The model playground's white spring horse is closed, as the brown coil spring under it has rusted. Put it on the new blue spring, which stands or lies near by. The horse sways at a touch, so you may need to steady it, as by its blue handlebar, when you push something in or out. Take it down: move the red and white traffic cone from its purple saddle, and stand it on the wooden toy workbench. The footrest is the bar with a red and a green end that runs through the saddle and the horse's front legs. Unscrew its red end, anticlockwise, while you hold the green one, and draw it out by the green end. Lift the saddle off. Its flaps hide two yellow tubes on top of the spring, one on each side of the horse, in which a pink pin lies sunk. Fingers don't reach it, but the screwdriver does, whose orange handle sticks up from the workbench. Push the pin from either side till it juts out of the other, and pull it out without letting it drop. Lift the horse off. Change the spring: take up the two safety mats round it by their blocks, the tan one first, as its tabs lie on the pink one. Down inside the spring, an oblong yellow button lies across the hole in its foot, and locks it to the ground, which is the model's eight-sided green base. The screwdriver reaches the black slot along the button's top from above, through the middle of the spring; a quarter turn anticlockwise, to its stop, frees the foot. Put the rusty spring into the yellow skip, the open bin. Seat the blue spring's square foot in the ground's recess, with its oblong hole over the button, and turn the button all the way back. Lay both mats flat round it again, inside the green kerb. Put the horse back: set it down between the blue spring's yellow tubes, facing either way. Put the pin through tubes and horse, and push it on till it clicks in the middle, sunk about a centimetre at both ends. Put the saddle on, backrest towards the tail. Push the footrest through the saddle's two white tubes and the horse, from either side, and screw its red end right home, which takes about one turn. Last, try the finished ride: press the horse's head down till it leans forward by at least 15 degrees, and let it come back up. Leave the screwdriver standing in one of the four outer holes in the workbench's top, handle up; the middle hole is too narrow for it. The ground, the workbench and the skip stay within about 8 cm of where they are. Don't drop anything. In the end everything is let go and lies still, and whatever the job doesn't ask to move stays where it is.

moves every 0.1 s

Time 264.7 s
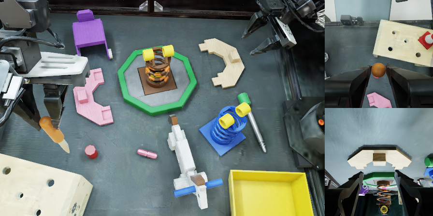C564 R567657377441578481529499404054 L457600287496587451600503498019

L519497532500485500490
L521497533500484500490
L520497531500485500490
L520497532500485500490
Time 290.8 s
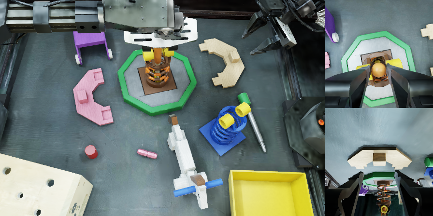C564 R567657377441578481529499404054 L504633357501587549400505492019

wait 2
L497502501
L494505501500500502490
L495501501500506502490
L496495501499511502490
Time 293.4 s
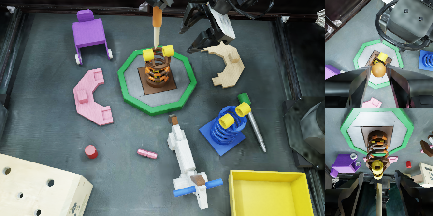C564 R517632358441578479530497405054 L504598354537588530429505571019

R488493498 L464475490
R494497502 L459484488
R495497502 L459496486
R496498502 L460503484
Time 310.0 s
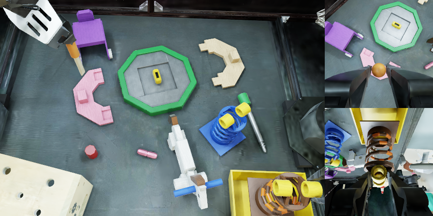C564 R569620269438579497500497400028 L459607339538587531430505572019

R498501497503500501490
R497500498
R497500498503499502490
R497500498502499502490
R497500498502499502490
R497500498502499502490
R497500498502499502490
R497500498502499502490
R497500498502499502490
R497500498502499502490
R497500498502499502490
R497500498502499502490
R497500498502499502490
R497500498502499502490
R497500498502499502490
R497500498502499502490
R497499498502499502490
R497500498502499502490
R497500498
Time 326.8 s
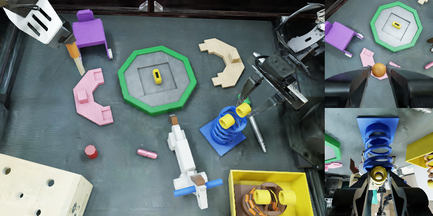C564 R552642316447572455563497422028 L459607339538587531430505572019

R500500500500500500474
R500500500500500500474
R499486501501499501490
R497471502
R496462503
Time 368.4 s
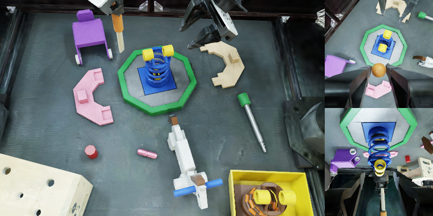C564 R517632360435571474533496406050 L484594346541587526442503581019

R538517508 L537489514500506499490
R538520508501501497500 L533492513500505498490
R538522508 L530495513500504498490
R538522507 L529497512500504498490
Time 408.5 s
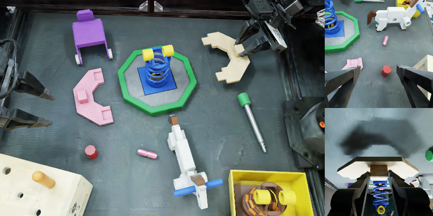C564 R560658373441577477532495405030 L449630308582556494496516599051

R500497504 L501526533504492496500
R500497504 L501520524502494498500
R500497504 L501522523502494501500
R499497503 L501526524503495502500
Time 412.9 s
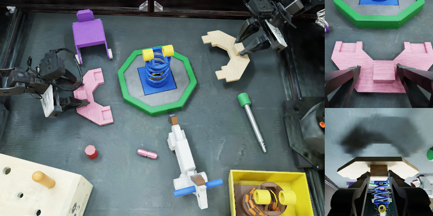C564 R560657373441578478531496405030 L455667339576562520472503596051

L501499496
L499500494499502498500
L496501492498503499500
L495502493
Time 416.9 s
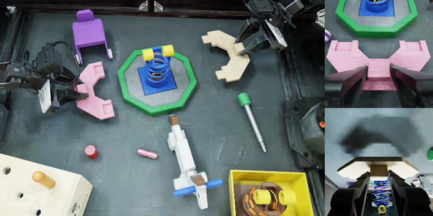C564 R560657373441578478531496405030 L456659338577561519473505596030

L521457506
L529456511501502500490
L536475515502502500490
L538494517504503500490
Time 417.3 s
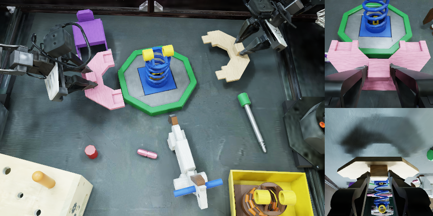C564 R560657373441578478531496405030 L465650341577562517474506596030

L533504513
L533506513
L535506514
L527502511
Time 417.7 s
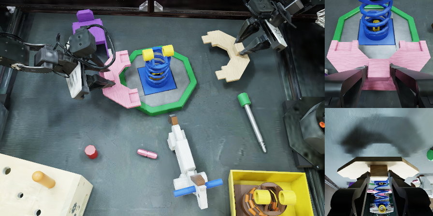C564 R560657373441578478531496405030 L475654344576562516475505597030

L526499509
L526497508
L526496507
L522494505
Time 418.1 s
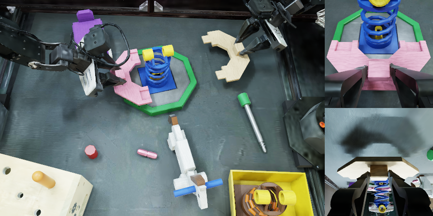C564 R560657373441578478531496405030 L481656347576562517474505597030

L519494503
L517493502
L516493501
L515492501
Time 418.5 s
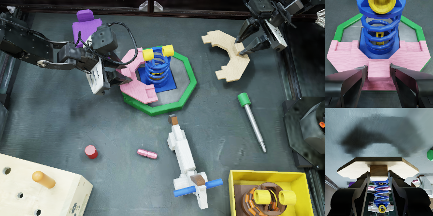C564 R560657373441578478531496405030 L485657349576562518474505596030

L515492500
L515492500
L514492499
L512492498
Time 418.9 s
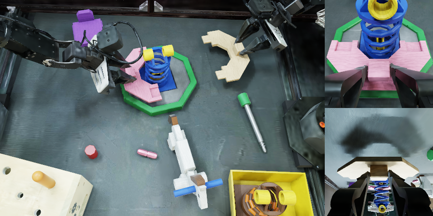C564 R560657373441578478531496405030 L488657350576562518474505596030

L509492498
L508491497
L507490498
L507491497
L507490498
L507491497
L507491497
L507491497
L507491497
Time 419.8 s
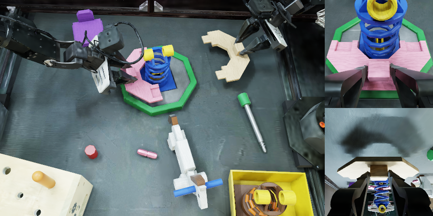C564 R560657373441578478531496405030 L488657350576562517474505596030

L507491497
L505492498
L504493500
L502494500
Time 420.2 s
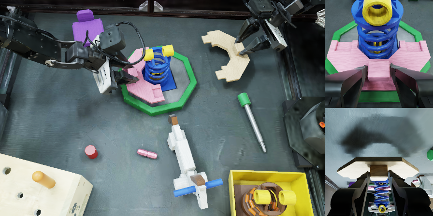C564 R560657373441578478531496405030 L489656349577562517475505597030

L502495500
L502495500
L502495500
L502495500
L501495500
L501495500
L501497500
L501498500
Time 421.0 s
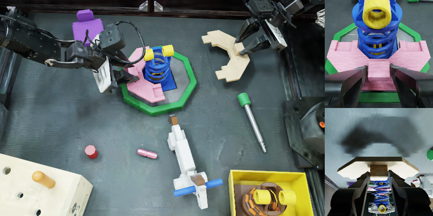C564 R560657373441578478531496405030 L490655349577561517475505597030

hold
L501498501
hold
L499501499
L496504498500500501490
L495505498
L492508496499500502490
L492508496
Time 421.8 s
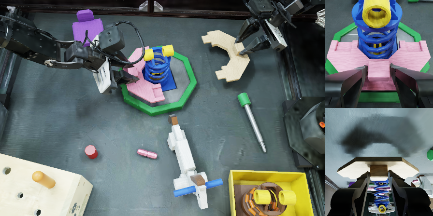C564 R560657373441578478531496405030 L489656349577561517475504597030

L493510497
L495512498500500502490
L496512499
L495514498
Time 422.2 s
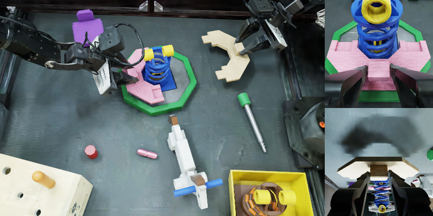C564 R560657373441578478531496405030 L489657349577561518475504597030

L495515498
L495513499
L495514499500499502490
L494515500
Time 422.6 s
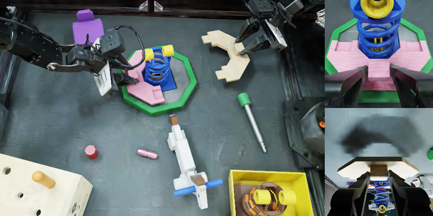C564 R560657373441577478531496405030 L489659349577561518474503597030

L495513498
L494511498
L494509498
L496507499
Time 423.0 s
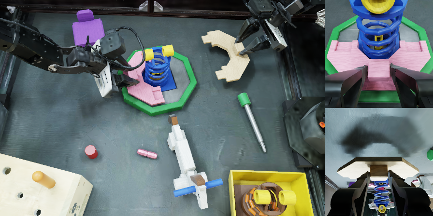C564 R560657373441577478531496405030 L489660349577561519474504596030

L499504500
L501502501500501500490
L504499502
L503500503
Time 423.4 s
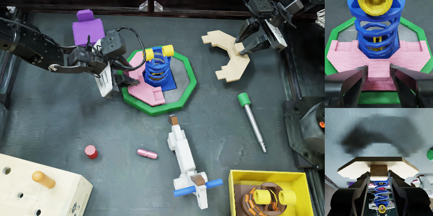C564 R560657373441577478531496405030 L490660349577561518475503597030

L501502502
L499504502
L499503502
L499503502
L499503502
L498504502
L498504502
L498503502
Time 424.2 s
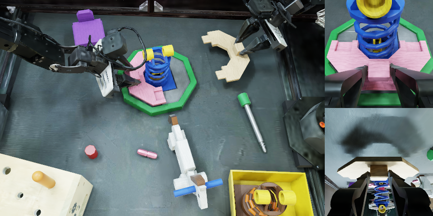C564 R560657373441577478531496405030 L490660349577561518475503597030

L498502502
L498502502
L498502502
L498502502
L498503502
L498502502
L498502502
L498502502
L498502502
L498502502
L499501502
hold
hold
L499502501
L499502501
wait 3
L498502499
L496503497499500501490
L495505495
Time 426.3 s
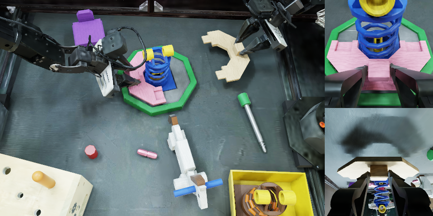C564 R560657373441577478531496405030 L490660349577561518475504597030

L493507493499501502490
L494507494
L495508495499500502490
L497508496
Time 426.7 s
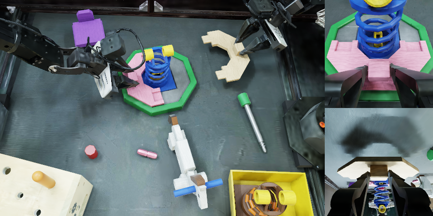C564 R560657373441577478531496405030 L489662349577561518474505596030

L497508496
L497509495
L497511495
L497509495
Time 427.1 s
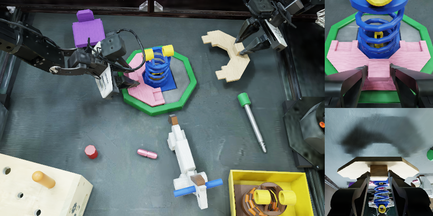C564 R560657373441577478531496405030 L490662349577561518474504596030

L496509494
L497506497500501502490
L499505499
L500503501500500501490
L501502501
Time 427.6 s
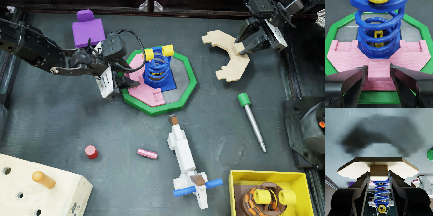C564 R560657373441577478531496405030 L490663349577561518474504596030

L501501501
hold
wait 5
R486499494 L500500501500500500525
R473499488 L500500500500500500525
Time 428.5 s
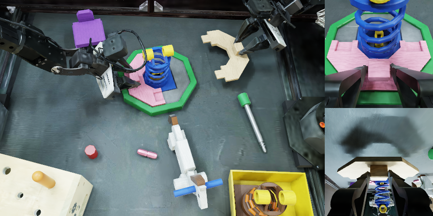C564 R559657374441578478530496405030 L490663350577561518474504596032

R474499487 L500500500500500500521
R471499483 L492495497
R469500482 L483491495500500501500
R464500479500499499490 L476488492499500502500
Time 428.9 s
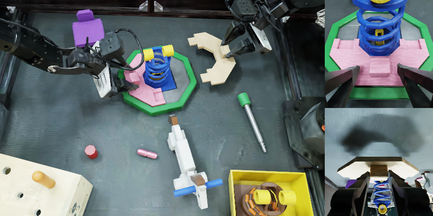C564 R547656369441578478530497405030 L487661349576562518474504596053

R461500477 L479485486499502501500
R460500479 L483482481500504500500
R467499486 L487485481501505499500
R471499490 L496491470501509498494
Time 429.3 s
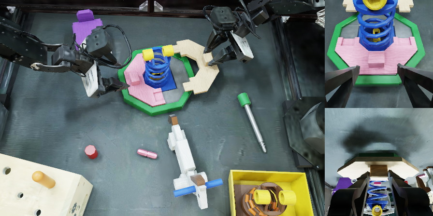C564 R535656362442578478532497405030 L482656345577561516476504597052

R474502491500499500490 L503498459500513498494
R476503492 L506501456500514497500
R476504491 L508502455500514497493
R475504492 L509503454500514497493
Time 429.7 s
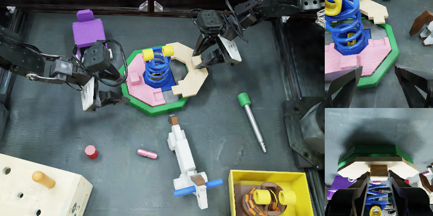C564 R527656360442578477532497405030 L485655333582558505491505599043

R475504492 L508505454500515498500
R476504492 L506508454500515499500
R477504493 L506508453500515499500
R479504494 L506508455500514498500
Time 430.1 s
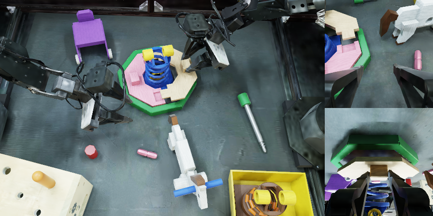C564 R519657357442578477532497405030 L488656318583555492507504600041

R486502497 L505506458500513498500
R493502498 L505505465500511498500
R497502500 L504503470500510499500
R498501501 L505502475500508498500
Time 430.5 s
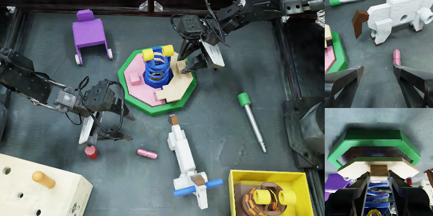C564 R517657357442578477533497406030 L489658309582554483518504598041

R498502500 L503501481500506499500
R498502500 L503501484500505499500
R498502500 L502501485500505499500
R498501500 L502501485500504499500
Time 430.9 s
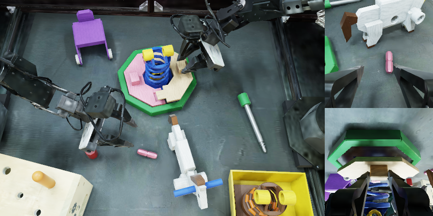C564 R517657357442578477533497406030 L490658304582553479523504597041

R498501500 L502501485500504499500
R498501500 L502501485500504499500
R498501500 L502501486500505499500
R499502499 L501500488500504499500
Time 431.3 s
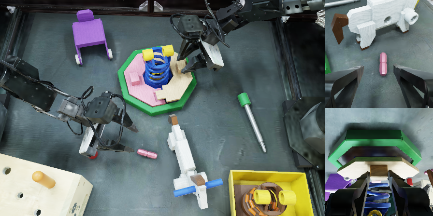C564 R517657357442578477532497405030 L490659301581553476526504596041

L500500491
L500499492
L500500493
L500500494
L499500494
L499500495
L500499494
L500499494
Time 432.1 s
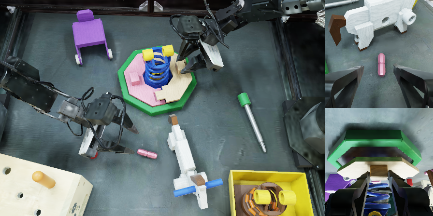C564 R517658357442578477532497405030 L490659300581552475527504596041

L499500494
L500499494
L500499494
L499500494
L499500494
L499500494
L499500495
L499500494
L499500494
L499500494
L499500494
L500499494
L499500495
L500499498
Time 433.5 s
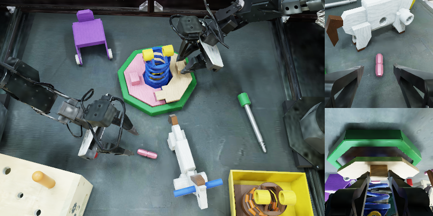C564 R517658356442578477532497405030 L490659299581552474528504596041

hold
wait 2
R499502501
R499503504
R499505505500500501490
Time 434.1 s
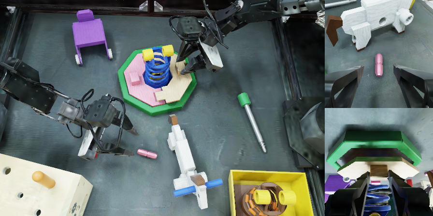C564 R517659357442578477533497406030 L490659299581552474528504596041

R498505506
R499504505
R500503504
R501500503
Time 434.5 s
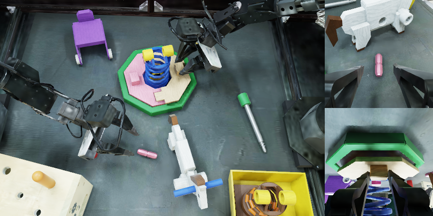C564 R516660357442578477534497406030 L490658299581552474528504596041

R500499503
R500499502
R501499502
R501500502
R501500502
R500499502
R500498502
R501500502
R501500502
R501500502
R501500502
R501500502
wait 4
R502502499
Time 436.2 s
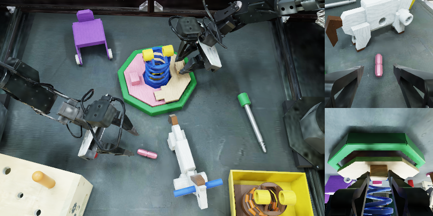C564 R516660358441578477533497406030 L490658299581552474528504596041

R504503497499500499490
R506505495
R508507493498500498490
R507506494
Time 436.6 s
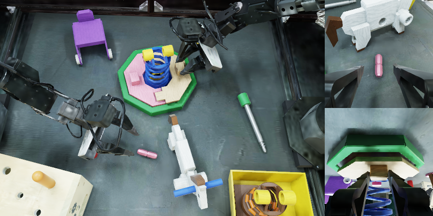C564 R517660357442578477533496406030 L490658299581552474528504596041

R506506496
R505506498
R505508498
R504508497
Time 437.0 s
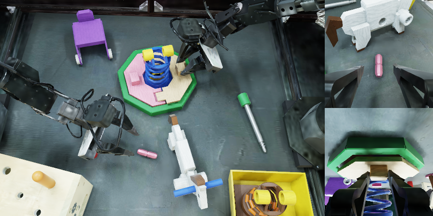C564 R517661358442578477533496406030 L490658299581552474528504596041

R504509497
R504509497
R504510496
R505511496
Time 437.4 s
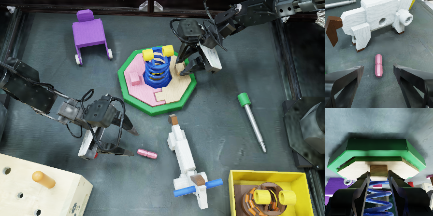C564 R517662358441577477533497406030 L490658299581552474528504596041

R506510495
R506509495
R504506496499500498490
R502504497500500499490
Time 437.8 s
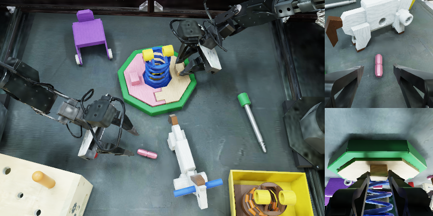C564 R517663358441577477533497406030 L490658299581552474528504596041

R500503498
R498501499
R498500499
R499501498
